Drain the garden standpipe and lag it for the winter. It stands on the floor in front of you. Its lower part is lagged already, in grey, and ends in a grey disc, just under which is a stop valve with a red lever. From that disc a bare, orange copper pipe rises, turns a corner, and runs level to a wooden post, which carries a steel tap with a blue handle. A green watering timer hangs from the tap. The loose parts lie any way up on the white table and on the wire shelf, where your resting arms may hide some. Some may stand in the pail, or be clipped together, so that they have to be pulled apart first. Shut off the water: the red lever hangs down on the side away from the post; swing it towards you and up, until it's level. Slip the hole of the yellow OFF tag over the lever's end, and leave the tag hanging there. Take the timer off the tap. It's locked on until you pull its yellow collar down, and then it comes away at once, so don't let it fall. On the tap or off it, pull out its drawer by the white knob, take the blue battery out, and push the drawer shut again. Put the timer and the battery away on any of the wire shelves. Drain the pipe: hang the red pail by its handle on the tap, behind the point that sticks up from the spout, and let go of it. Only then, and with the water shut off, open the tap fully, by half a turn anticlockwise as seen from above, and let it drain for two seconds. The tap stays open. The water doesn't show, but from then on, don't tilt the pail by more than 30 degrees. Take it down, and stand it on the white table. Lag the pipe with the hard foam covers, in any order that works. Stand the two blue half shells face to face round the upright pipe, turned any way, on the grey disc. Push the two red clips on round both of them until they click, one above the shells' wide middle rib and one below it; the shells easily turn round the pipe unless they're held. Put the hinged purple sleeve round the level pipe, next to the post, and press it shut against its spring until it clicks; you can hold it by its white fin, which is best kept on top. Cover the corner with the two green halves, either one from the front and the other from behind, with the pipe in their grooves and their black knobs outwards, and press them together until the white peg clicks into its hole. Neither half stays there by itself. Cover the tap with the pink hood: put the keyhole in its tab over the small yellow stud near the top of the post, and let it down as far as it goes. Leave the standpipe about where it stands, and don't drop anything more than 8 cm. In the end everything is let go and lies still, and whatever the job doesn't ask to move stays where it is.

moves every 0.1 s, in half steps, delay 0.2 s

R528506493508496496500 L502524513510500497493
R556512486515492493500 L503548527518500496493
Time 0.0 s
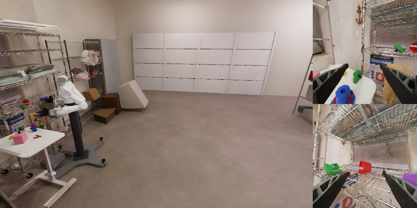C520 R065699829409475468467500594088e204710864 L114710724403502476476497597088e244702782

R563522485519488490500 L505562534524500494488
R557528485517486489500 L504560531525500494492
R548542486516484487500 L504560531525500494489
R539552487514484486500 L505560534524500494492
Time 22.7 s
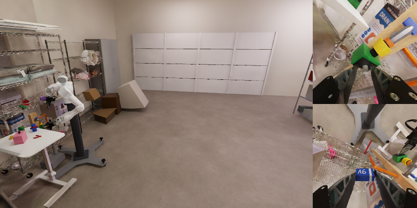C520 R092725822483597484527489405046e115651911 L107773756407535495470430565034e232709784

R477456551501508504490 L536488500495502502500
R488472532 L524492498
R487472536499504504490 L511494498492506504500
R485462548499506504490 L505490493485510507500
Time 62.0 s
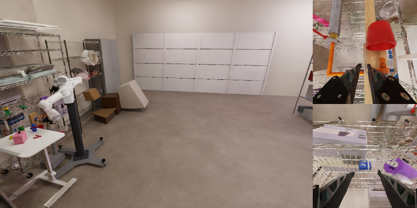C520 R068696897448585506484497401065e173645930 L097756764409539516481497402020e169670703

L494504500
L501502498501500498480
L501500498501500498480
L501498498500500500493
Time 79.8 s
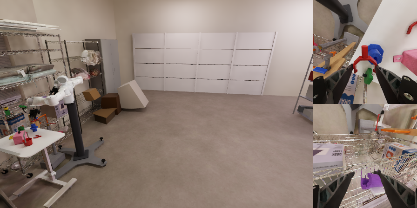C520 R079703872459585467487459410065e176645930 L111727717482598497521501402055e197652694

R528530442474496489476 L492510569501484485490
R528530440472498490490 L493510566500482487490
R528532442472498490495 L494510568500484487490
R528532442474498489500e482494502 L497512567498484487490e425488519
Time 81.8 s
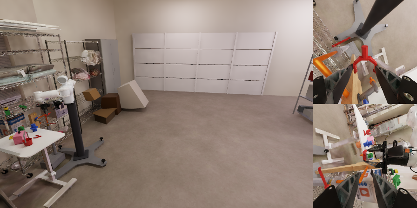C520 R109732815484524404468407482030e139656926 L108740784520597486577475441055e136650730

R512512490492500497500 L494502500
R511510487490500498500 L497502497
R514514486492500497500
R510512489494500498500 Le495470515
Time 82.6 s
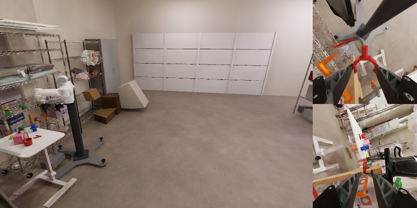C520 R114735809484513402466406493030e128663919 L107741786522596484578473444055e132644737

R504506495 Le498474512
Le498476512
hold
hold
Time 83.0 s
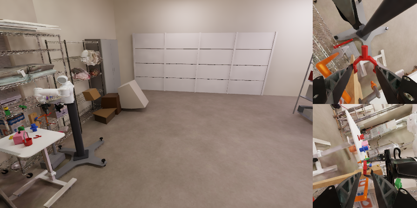C520 R115736808485511402465407495030e126665918 L107741786521596485579474444055e132642738

hold
R495504479
R492506463
R493502461501498498500
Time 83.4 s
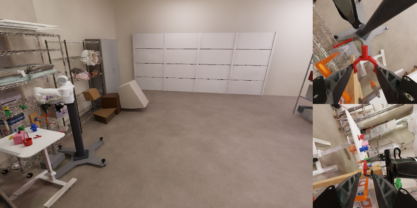C520 R114737807484511402465407495030e125666917 L107741786522596485579474444055e132642739

R494504470
R494500475
R497502480
R497502486
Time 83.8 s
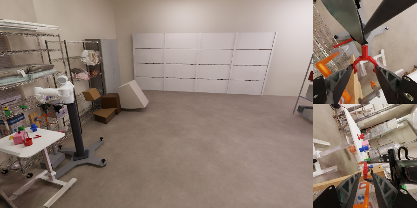C520 R113738800485512402464407495030e121669914 L107741786522596485579474444055e132641739

R498502489
R497502486
R497502486
R497502486
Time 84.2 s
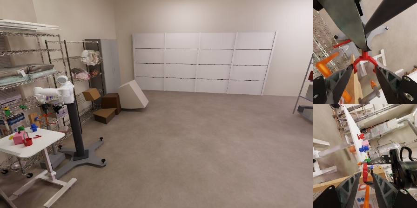C520 R113738797485512402464407495030e120670912 L107741786522596485579474444055e132641739

R499502491
hold
hold
R500500500502500501470
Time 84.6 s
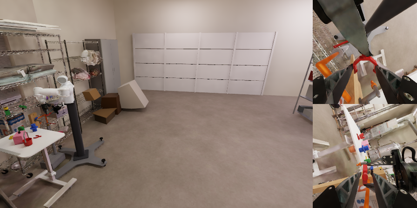C520 R113738795485512402464407495030e119671910 L107741786522596485579474444055e132641739

R498500499502500501470
R498496499500500500485
R500498500500500500488
R500498500500500500488
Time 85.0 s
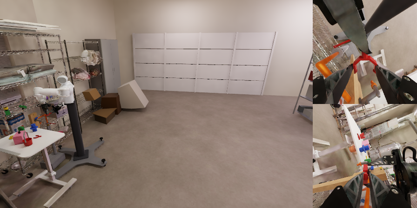C520 R112738795485512402464407494013e119671910 L107741786522596485579474444055e132641739

R500498500500500500488
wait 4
L500500500500500500516
L500500500500500500516
L500500500500500500513
hold
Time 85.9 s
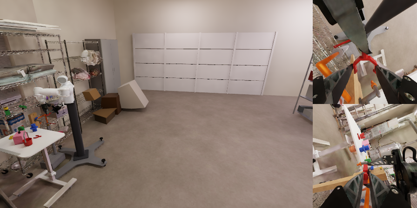C520 R112738795485512402464407494013e119671911 L107741786522596485579474444062e132641739

hold
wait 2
L497486501
L494472504
L486444508
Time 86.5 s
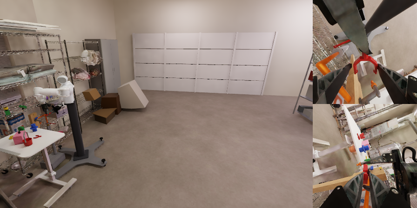C520 R112738795485512402464407494013e119671911 L107741786522596484579473444070e132640739

L484426509
L492442480506492502500e520446480
L506468449508486501500e535454451
L515486429506486500500
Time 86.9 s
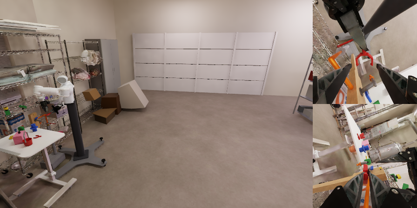C520 R112738795485512402464407494013e119671911 L106730787522597486579474445070e134635738

L520492435510488502500
L520494435510486502500
L518496434508486501500
L515496435508486501500e551488448
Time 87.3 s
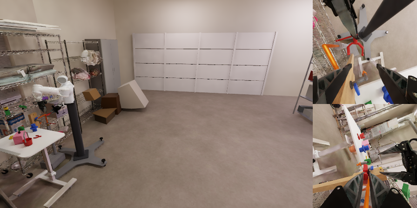C520 R112738795485512402464407494013e119671911 L108726772522597495585479452070e143629724

L513496435510484502500e552488451
L510498433509482503500
L510500433508482503500
L508500433508484501500
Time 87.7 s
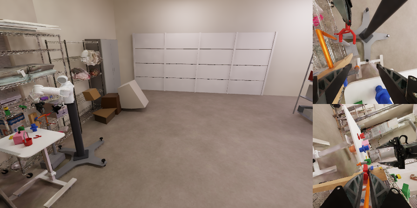C520 R112738795485512402464407494013e119671911 L111726759521598504591483461070e154628713

L506502432510484502500
L502502430509482503500
L502502430508482503500
L502502430508482503500
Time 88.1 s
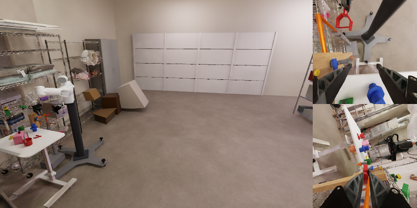C520 R112738795485512402464407494013e119671911 L112726745518597513595486471070e165630705

L502502430509482503500
L502504430509482505500
L504504431509482505500
L505504429509482503500
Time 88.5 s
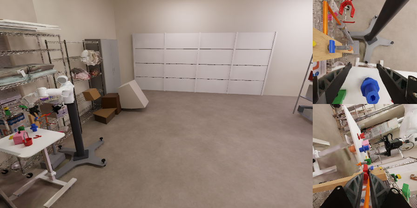C520 R112738795485512402464407494013e119671911 L113726733515597520597490480070e173632700

L505504429508480503500
L504506431507480505500
L506506432509482505500
L506504436509482505500
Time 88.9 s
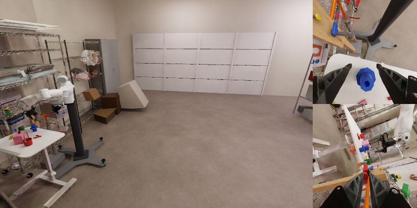C520 R112738795485512402464407494013e119671911 L113727717508596528600494494070e181635697

L505504446508484503500
L505504457506488502500
L503502474502492501500
L503502480502494501500
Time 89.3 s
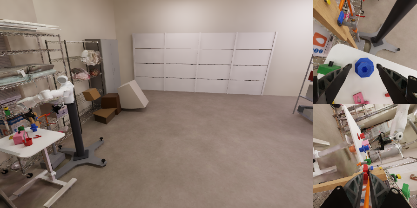C520 R112738795485512402464407494013e119671911 L114728708502594533600497503070e186637696

L503502480503494503500
L504502478501494503500
L502502482502494501500
L502502484502494501500
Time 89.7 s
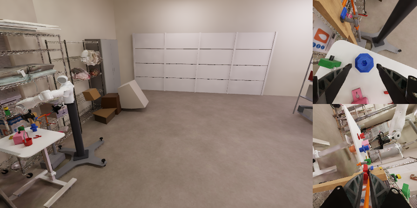C520 R112738795485512402464407494013e119671911 L115728702499594535600498507070e187638695

L502502484
L502500484503496503500
L503500486
L502502490
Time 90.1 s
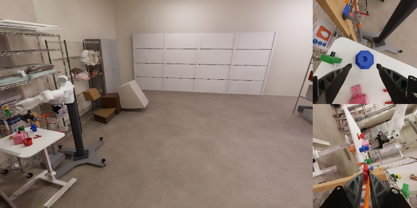C520 R112738795485512402464407494013e119671911 L115728699497593536600499510070e188639695

hold
hold
hold
hold
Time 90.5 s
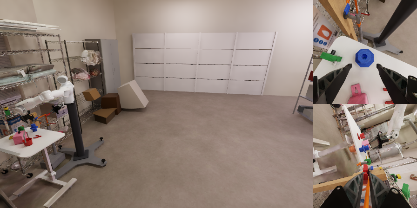C520 R112738795485512402464407494013e119671911 L115729698497593536599499511070e188639695

L498524512
L496548522
L502550524
L504542518500502500500
L502534513
L503532514
